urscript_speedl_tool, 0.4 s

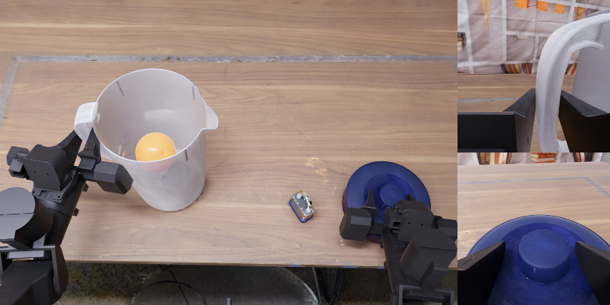R 299 732 255, 11 38 92, 99 1 -12, 66. L -227 600 325, 21 3 98, 97 -9 -21, 15. Camera 794, 0 90 43, 100 0 0

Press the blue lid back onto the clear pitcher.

speedl(in_tool([0.000, 0.000, 0.000, 0.00, 0.00, 0.00]), a=5) # right
rq_move(57) # right
speedl(in_tool([-0.011, -0.002, -0.001, 0.00, 0.00, 0.00]), a=5) # left
rq_move(255) # left
